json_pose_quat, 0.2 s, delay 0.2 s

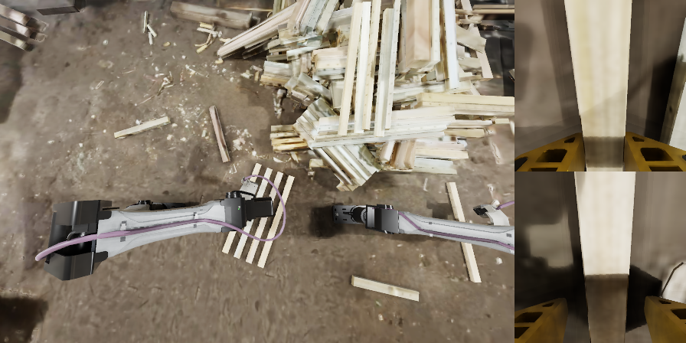R -49 -804 13, 1 1 -100, 6 -100 -1, 52. L 29 62 17, 0 1 -100, -34 -94 -1, 23. Camera 72 1 606, 16 1 -99, 1 -100 -1
{"right": {"position": [-0.049, -0.804, 0.013], "rotation": [0.007, -0.999, -0.031, -0.004], "gripper": 0.052}, "left": {"position": [0.029, 0.062, 0.017], "rotation": [0.006, -0.985, 0.173, 0.003], "gripper": 0.023}}

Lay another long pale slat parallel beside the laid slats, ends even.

{"right": {"gripper": 0.048}, "left": {"gripper": 0.012}}
